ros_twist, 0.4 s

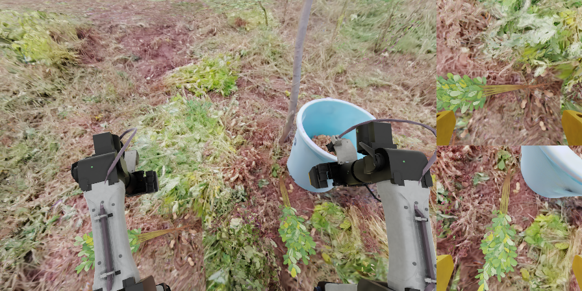R 278 -263 341, 51 5 -86, 11 -99 0, 94. L 270 317 307, 42 3 -91, 18 -98 6, 85. Camera -106 78 876, 69 -1 -72, -2 -100 0

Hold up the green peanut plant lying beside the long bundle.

right_twist: {linear: {x: 0.000, y: 0.000, z: 0.000}, angular: {x: 0.00, y: 0.00, z: 0.00}}
right_gripper: {position: 0.094}
left_twist: {linear: {x: -0.012, y: 0.018, z: -0.074}, angular: {x: -0.23, y: 0.16, z: 0.64}}
left_gripper: {position: 0.084}
